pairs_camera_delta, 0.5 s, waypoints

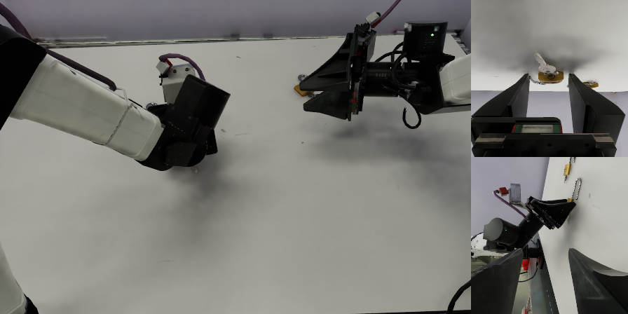R 127 -107 620, -95 -8 29, 23 44 87, 58. L -98 -30 703, -18 -26 95, -97 19 -13, 53. Camera 535, -2 -65 -76

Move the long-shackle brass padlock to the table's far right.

R: position x=+0 y=-1 z=+0 rotation rx=-0.1 ry=+0.5 rz=-0.1 grip=-1 | L: position x=-4 y=+4 z=+2 rotation rx=+0.5 ry=-0.1 rz=-0.6 grip=-1
